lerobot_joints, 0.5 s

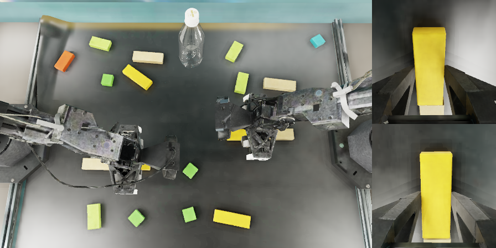R joints -6 5 42 4 31 -10, 33 -141 19, -1 21 -98, 100 1 0, 27. L joints -8 11 32 0 47 -8, -48 137 20, 0 0 -100, -100 0 0, 27. Camera -134 0 704, 27 1 -96, 2 -100 -1
{"right_j1.pos": -6.3, "right_j2.pos": 5.4, "right_j3.pos": 42.3, "right_j4.pos": 4.2, "right_j5.pos": 30.8, "right_j6.pos": -9.9, "right_grip.pos": 40, "left_j1.pos": -8.5, "left_j2.pos": 10.6, "left_j3.pos": 32.1, "left_j4.pos": -0.4, "left_j5.pos": 46.9, "left_j6.pos": -7.8, "left_grip.pos": 40}

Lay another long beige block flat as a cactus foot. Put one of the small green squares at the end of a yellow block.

{"right_j1.pos": -7.2, "right_j2.pos": 1.8, "right_j3.pos": 41.3, "right_j4.pos": 3.3, "right_j5.pos": 36.1, "right_j6.pos": -10.0, "right_grip.pos": 65, "left_j1.pos": -9.5, "left_j2.pos": 8.0, "left_j3.pos": 30.4, "left_j4.pos": -0.1, "left_j5.pos": 51.4, "left_j6.pos": -6.7, "left_grip.pos": 65}
